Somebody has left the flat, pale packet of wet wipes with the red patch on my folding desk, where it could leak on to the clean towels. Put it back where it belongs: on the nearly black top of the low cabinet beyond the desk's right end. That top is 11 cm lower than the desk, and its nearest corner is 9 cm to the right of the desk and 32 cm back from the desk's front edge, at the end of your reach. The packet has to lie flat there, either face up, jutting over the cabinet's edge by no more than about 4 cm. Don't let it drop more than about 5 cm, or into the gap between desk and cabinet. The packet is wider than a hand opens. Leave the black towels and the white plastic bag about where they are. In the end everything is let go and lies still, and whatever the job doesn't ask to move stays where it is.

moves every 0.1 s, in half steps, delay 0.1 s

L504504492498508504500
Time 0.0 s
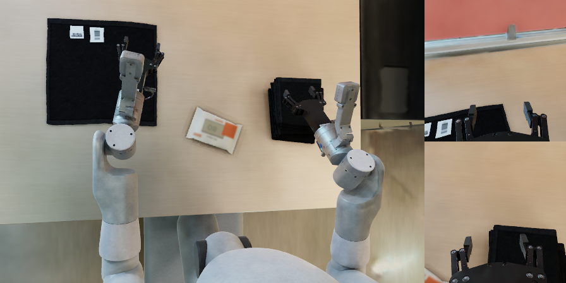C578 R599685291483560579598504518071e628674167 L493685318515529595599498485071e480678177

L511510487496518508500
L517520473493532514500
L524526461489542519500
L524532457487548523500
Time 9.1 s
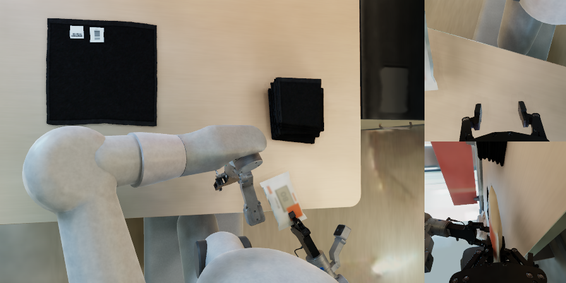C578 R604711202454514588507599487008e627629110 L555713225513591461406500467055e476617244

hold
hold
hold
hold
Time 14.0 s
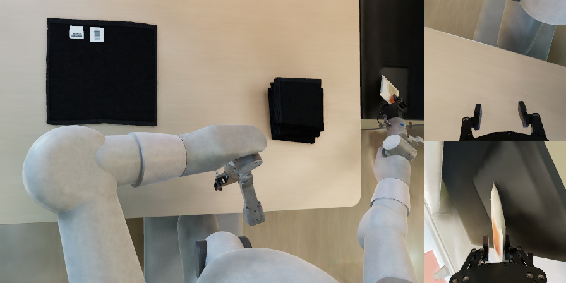C578 R722737299543556571463582457025e646659201 L555713225513591461406500467055e477617244

R495518488492500506518
R493522486492500508525
R493520488492502508517
R491518489492500506519
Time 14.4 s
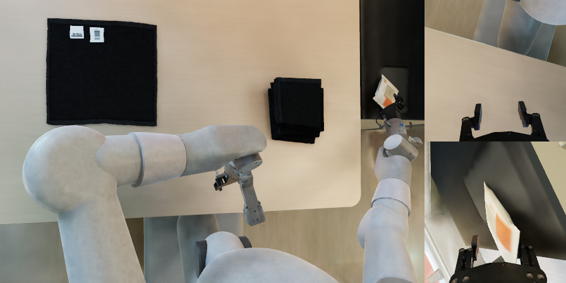C578 R721740297540561568460579453056e646659201 L555713225513591461406500467055e477617244

R490516491494500506511
R483512481496500504507
R475510473
R464512456
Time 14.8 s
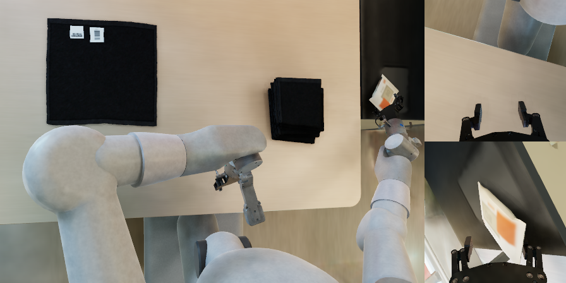C578 R719741295539564567458577451070e646661198 L555713225513591461406500467055e477617244

R459508448
R459478446
R459456444
R463444450
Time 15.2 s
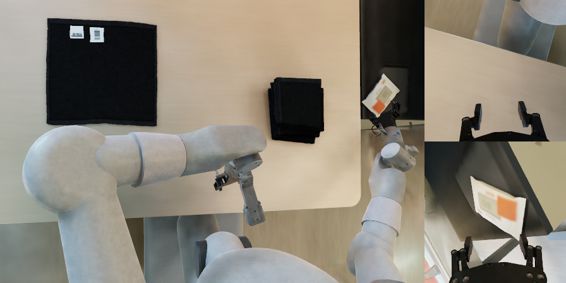C578 R712736288539564566458576451070e642667182 L555713225513591461406500467055e477617244

R464450452
R472466462
R480480471
R489496481e487506485
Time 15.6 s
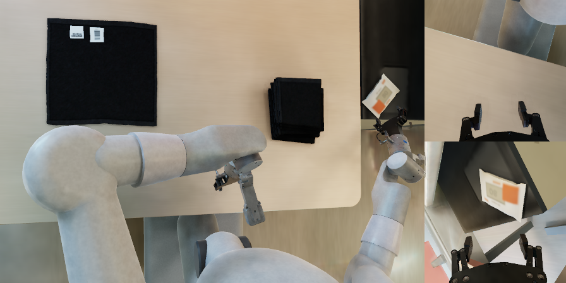C578 R707724281539564567458577451070e641669169 L555713225513591461406500467055e477617244

R495506490e488506497
R494512494
R496508496
R496508496
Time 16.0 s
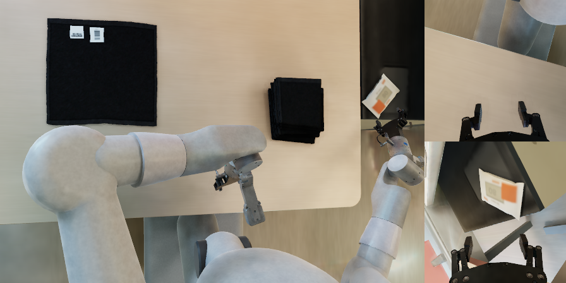C578 R706724280539564566458576451070e639669168 L555713225513591461406500467055e477617244

R496508496
R496506496
R498504498
hold
hold
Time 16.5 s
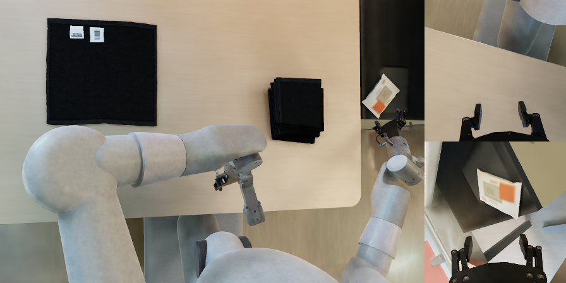C578 R706724279539565566458576450070e639669168 L555713225513591461406500467055e477617244

hold
hold
hold
hold
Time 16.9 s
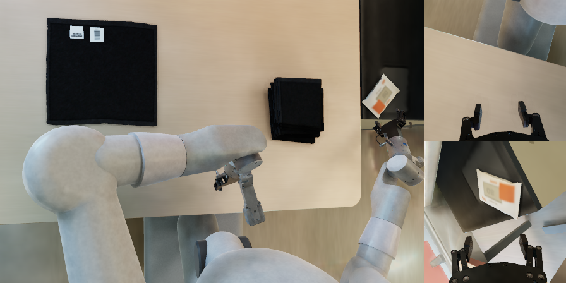C578 R706724279539565566458576450070e639669168 L555713225513591461406500467055e477617244

hold
hold
hold
hold
